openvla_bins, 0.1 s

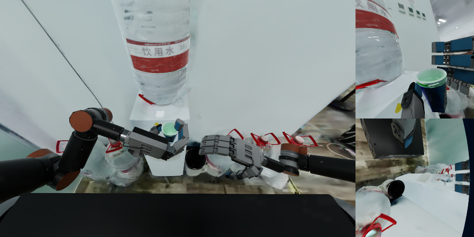R 217 231 607, -34 56 76, 59 75 -29, 139, tips -102 -34 150, -161 -197 129, -134 -218 126, -104 -235 124. L -40 41 505, 31 -70 64, 93 10 -34, 44, tips -100 60 139, -112 135 142, -70 126 131, -41 137 124. Base. Head 0 48. Camera 1292, 0 -67 -74

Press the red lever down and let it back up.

128 128 128 128 128 128 252 128 128 128 128 128 128 128 128 128 128 128 128 118 141 141 128 128 128 74 128 128 128 128 128 128 128 128 128 128 128 128 128 128 128 128 128
